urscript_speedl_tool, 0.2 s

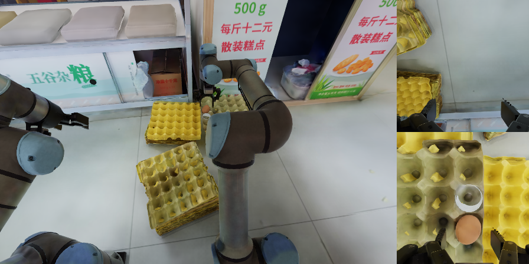R 44 693 829, 0 100 1, -100 0 -5, 64. L -434 492 468, -1 88 47, -100 1 -5, 87. Camera 920, 0 74 67, 100 0 0

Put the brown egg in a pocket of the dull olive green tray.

speedl(in_tool([0.002, -0.001, 0.078, 0.00, 0.00, 0.00]), a=5) # right
rq_move(68) # right
speedl(in_tool([0.000, 0.000, 0.000, 0.00, 0.00, 0.00]), a=5) # left
rq_move(1) # left
